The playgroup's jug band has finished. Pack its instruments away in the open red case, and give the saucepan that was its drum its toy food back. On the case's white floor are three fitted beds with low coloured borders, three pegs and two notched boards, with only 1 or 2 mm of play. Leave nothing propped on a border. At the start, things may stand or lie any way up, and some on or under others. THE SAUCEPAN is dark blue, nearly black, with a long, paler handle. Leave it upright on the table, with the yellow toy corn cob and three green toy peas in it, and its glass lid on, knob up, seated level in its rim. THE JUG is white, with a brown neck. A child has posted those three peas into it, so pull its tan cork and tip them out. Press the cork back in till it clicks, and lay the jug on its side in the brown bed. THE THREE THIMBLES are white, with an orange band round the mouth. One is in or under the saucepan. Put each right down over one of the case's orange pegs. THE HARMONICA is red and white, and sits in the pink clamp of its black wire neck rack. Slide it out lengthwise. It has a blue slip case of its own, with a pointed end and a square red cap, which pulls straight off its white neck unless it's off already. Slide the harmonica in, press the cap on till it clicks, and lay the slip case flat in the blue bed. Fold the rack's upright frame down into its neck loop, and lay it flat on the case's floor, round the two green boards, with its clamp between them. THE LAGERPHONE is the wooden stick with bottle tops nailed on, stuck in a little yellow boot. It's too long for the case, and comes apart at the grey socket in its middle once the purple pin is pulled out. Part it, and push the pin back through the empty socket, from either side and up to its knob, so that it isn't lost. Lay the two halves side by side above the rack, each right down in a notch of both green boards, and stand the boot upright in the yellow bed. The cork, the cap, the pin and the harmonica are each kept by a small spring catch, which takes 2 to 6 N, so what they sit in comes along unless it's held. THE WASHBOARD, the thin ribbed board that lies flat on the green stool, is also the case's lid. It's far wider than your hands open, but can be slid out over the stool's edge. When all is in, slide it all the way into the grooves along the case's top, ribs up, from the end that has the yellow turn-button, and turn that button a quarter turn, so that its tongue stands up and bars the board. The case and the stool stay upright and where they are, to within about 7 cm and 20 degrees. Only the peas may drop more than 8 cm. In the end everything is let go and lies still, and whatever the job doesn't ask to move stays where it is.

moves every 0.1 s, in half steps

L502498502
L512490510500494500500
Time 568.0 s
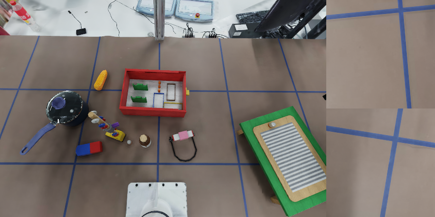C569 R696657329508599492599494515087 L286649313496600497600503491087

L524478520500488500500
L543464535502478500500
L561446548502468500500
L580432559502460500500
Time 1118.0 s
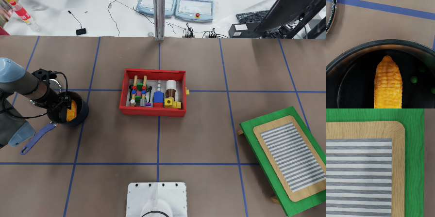C569 R666637274492600497595508531043 L384677318500600499598500518045

L498480500
L498488500
L498494500
L498496500
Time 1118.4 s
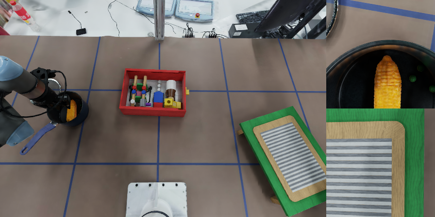C569 R666637274492600497595508531043 L384675318500600499598500518045

L498496500
hold
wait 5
L496500503
L485498509500508500500
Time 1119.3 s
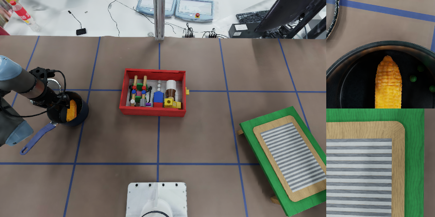C569 R666637274492600497595508531043 L384674319500600499598500518045

L467492520500518500500
L446488530498532502500
L426482540498542502500
L409476547498552502500
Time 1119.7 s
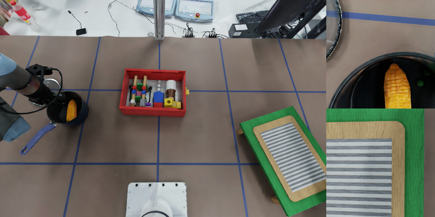C569 R666637274492600497595508531043 L378673322499600499600501507045

L398470553498558502500
L392468554500562502500
L389466550500564502500
L392466546500562500500
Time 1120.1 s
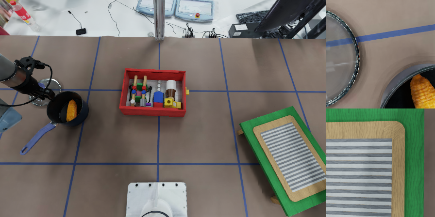C569 R666637274492600497595508531043 L366669328498600499598502482045

L401468540500556500500
L416472531500548500500
L437480523500536500500
L458488514500522500500
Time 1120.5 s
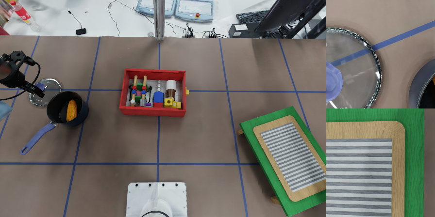C569 R666637274492600497595508531043 L356666332498600500593502463045

L475494508498512500500
L487498504498506500500
L492500501
hold
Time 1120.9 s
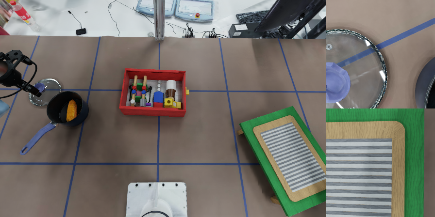C569 R666637274492600497595508531043 L353665333498600499591501458045

hold
hold
hold
L494502503500502500500
L481504507500510500500
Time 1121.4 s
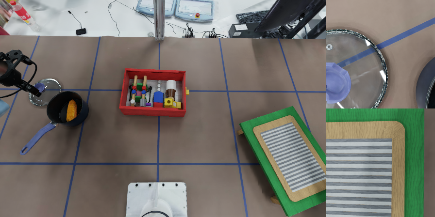C569 R666637274492600497595508531043 L353665333498600499591501458045

L462510515500522500500
L439516521500536498500
L415520527500548498500
L398524530500558498500
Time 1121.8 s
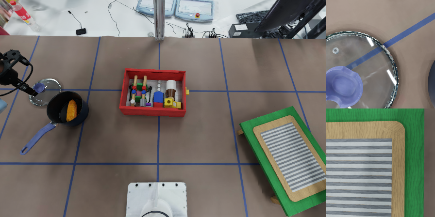C569 R666637274492600497595508531043 L346667335498600499584501446045

L384526531502564498500
L377526530502566498500
L377524526502566498500
L384522521502560498500
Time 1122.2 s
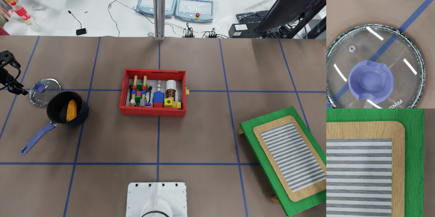C569 R666637274492600497595508531043 L334669339499600499569501428045

L401518514502552498500
L424514509500540498500
L450508505500526498500
L472504503500516498500
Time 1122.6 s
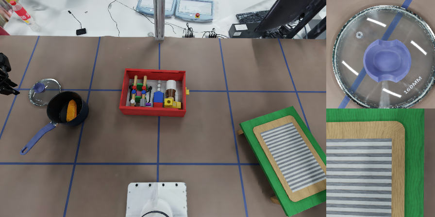C569 R666637274492600497595508531043 L323672340500600500553500415045

L486502502500508500500
L494500501
hold
hold
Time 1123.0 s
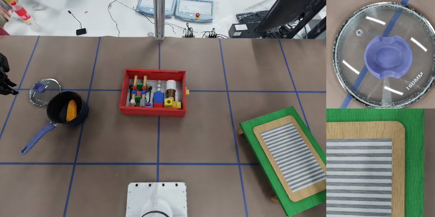C569 R666637274492600497595508531043 L321672340500600500550500414045

hold
L509504505500500500536
L518510511500500500536
L529514515500500500536
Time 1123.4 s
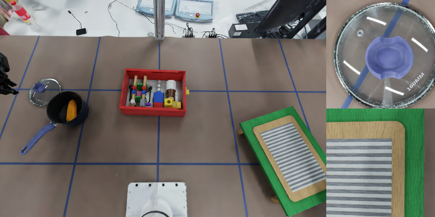C569 R666637274492600497595508531043 L321672341500600500550500414049

L536520520500500500536
L538520520500500500528
L540520521500500498513
L540522521
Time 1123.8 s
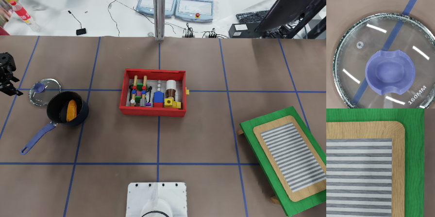C569 R666637274492600497595508531043 L325674344500600500550500414082

L542522521
L542522521
L540520521
L540522521
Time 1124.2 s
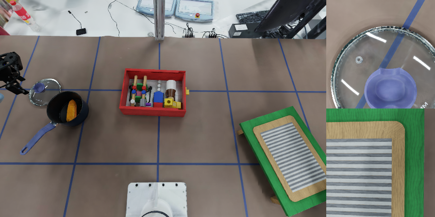C569 R666637274492600497595508531043 L329676346500600500550500414082

L538524520
L538524518
L535524516
L531524515
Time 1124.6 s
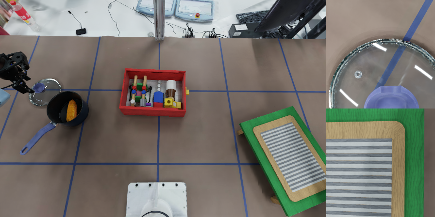C569 R666637274492600497595508531043 L334679349500600500550500414082

L524524512
L520526509
L513526506
L511526502
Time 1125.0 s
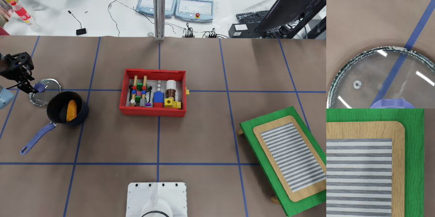C569 R666637274492600497595508531043 L336681350500600500550500414082

L509526503
L508524501
L506520501
L506518499
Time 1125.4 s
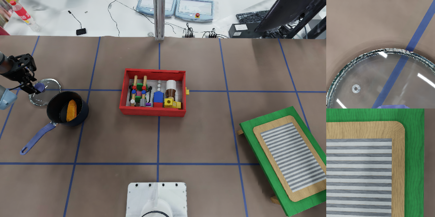C569 R666637274492600497595508531043 L337684350500600500550500414082

L504516499
L504516499
L504516499
L504516499
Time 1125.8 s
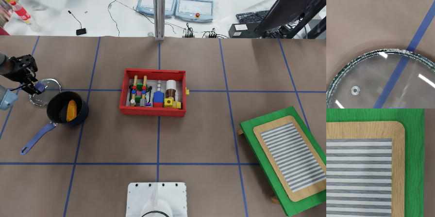C569 R666637274492600497595508531043 L337685350500600500550500414082

L504514497
L504514497
L504512497
L504512497
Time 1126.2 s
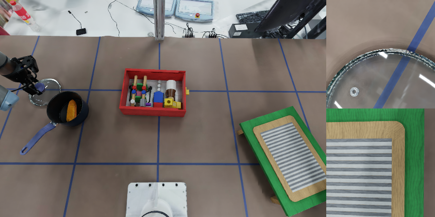C569 R666637274492600497595508531043 L337687350500600500550500414082

L504512499
L504510499
L504510499
L504510497
